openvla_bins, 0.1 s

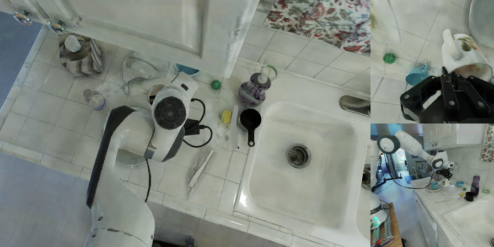R -50 -95 896, -5 -22 97, -99 10 -2, 9. Camera 1191, 0 -22 -97

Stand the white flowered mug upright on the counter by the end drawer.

122 129 116 129 129 131 0
